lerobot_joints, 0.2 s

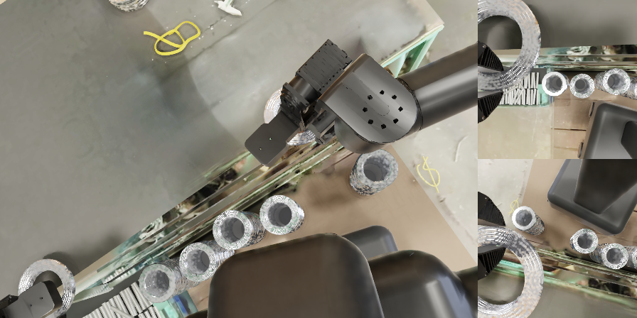R joints -80 -44 83 -141 14 68 101, 309 -95 51, -9 4 -100, 88 46 -6, 23. L joints 91 40 88 -144 -1 18 -82, 137 489 44, 0 0 -100, -97 -25 0, 23. Camera 147 -58 853, 19 14 -97, -30 -94 -19
{"right_j1.pos": -79.8, "right_j2.pos": -43.8, "right_j3.pos": 82.7, "right_j4.pos": -140.9, "right_j5.pos": 14.3, "right_j6.pos": 67.7, "right_j7.pos": 101.0, "right_grip.pos": 24, "left_j1.pos": 91.2, "left_j2.pos": 39.7, "left_j3.pos": 88.1, "left_j4.pos": -144.2, "left_j5.pos": -0.5, "left_j6.pos": 18.1, "left_j7.pos": -82.3, "left_grip.pos": 24}

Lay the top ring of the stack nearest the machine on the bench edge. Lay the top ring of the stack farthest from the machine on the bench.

{"right_j1.pos": -84.3, "right_j2.pos": -33.3, "right_j3.pos": 87.6, "right_j4.pos": -129.7, "right_j5.pos": 12.9, "right_j6.pos": 67.8, "right_j7.pos": 96.7, "right_grip.pos": 1, "left_j1.pos": 90.8, "left_j2.pos": 52.2, "left_j3.pos": 88.6, "left_j4.pos": -136.4, "left_j5.pos": -0.1, "left_j6.pos": 22.2, "left_j7.pos": -82.8, "left_grip.pos": 0}
